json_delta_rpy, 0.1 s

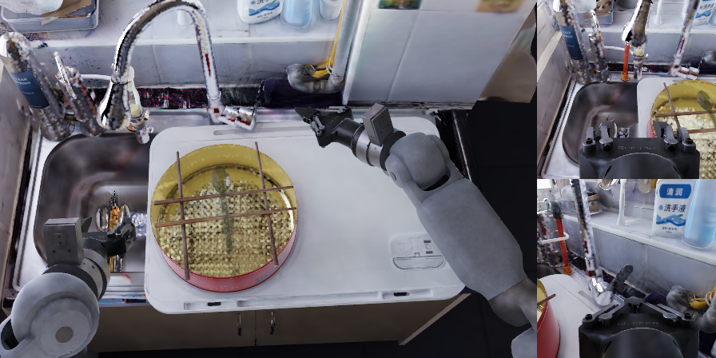R 766 -28 83, 67 61 -41, 68 -74 0, 0. L 494 303 200, 72 1 -70, 1 -100 0, 59. Camera 95 64 1095, 46 -2 -89, -5 -100 0

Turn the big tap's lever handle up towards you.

{"right": {"position": {"x": 11.5, "y": 8.5, "z": -6.3}, "rotation": {"roll": -0.2, "pitch": 0.0, "yaw": -0.1}}, "left": {"position": {"x": 0.3, "y": 0.5, "z": -0.3}, "grip": 0.59}}
